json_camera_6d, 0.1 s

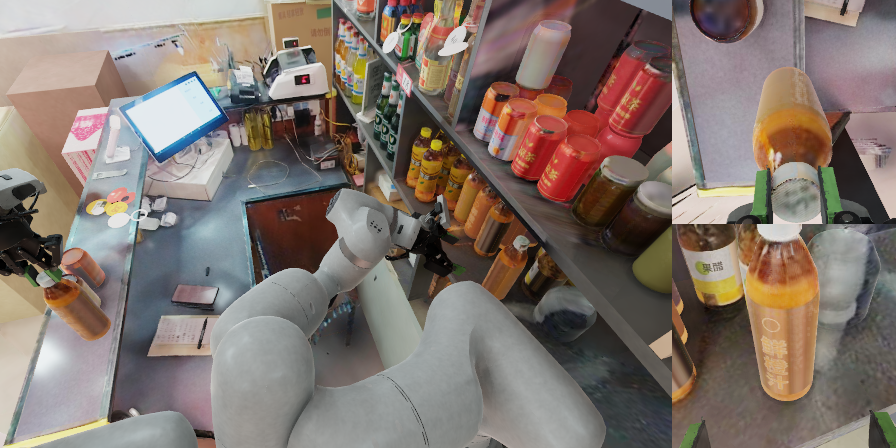R 299 77 877, 89 36 28, -7 72 -69, 88. L -554 99 695, 1 68 74, 97 -20 17, 29. Camera 1144, 0 -67 -74
{"right": {"position": [0.299, 0.077, 0.877], "rotation": [0.445, -0.592, -0.672, -0.075, 0.723, -0.687], "gripper": 0.088}, "left": {"position": [-0.554, 0.099, 0.695], "rotation": [-0.261, -0.708, 0.656, 0.965, -0.199, 0.169], "gripper": 0.029}}

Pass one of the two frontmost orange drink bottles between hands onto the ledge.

{"right": {"position": [0.315, 0.081, 0.881], "rotation": [0.454, -0.584, -0.673, -0.057, 0.735, -0.676], "gripper": 0.088}, "left": {"position": [-0.602, 0.121, 0.697], "rotation": [-0.257, -0.714, 0.651, 0.967, -0.185, 0.178], "gripper": 0.010}}
